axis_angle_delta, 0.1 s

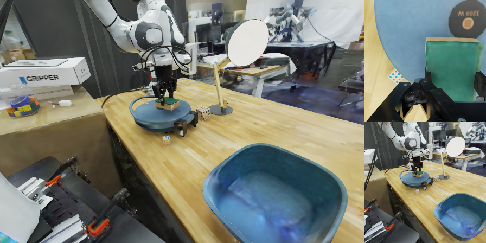R 600 37 150, 0 0 -100, 100 -3 0, 56. Camera 65 -417 423, 72 51 -48, 55 -84 -6

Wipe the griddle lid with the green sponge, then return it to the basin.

position: -0.1 -0.3 0.1; rotation: 0.56 0.79 -0.26 0.3; gripper: 4.0
